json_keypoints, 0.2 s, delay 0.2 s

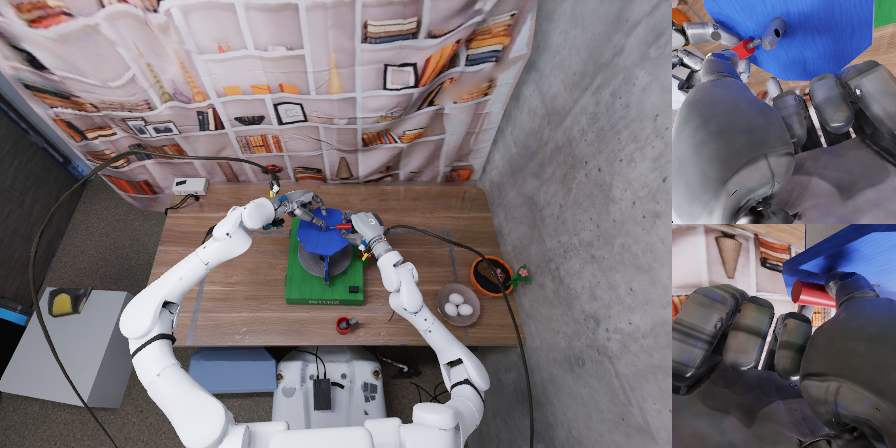R 612 -59 310, 37 44 -82, -93 13 -35, 17, tips -47 -150 229, -45 -174 229, -19 -137 132, 1 -142 128, 18 -151 119. L 612 10 362, -28 -48 -83, 95 -1 -32, 38, tips -81 140 222, -81 189 222, -42 139 132, -21 145 131, -2 149 119. Camera 58 -13 1304, 49 -2 -87, -1 -100 1
{"right": {"points": [568.3, -110.9, 408.9, 629.3, -60.9, 316.7, 595.1, -56.2, 303.9], "thumb": [-47.1, -149.8, 229.2], "index": [-45.0, -173.8, 228.8], "middle": [-18.9, -137.4, 131.7], "ring": [0.7, -142.0, 128.1], "little": [17.8, -150.8, 119.1]}, "left": {"points": [646.0, 66.7, 462.2, 640.0, 9.4, 353.0, 584.7, 9.8, 371.3], "thumb": [-81.2, 140.5, 222.2], "index": [-80.6, 188.5, 222.4], "middle": [-41.8, 139.3, 131.8], "ring": [-20.7, 144.7, 131.3], "little": [-1.6, 149.0, 119.1]}}

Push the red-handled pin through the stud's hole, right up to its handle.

{"right": {"points": [567.7, -98.8, 410.9, 620.9, -47.5, 315.8, 602.3, -45.0, 308.8], "thumb": [-47.1, -149.7, 229.2], "middle": [-19.0, -137.5, 131.5]}, "left": {"points": [622.3, 65.4, 425.5, 636.8, 7.4, 317.2, 576.9, 8.9, 325.3], "index": [-80.4, 188.0, 222.3]}}
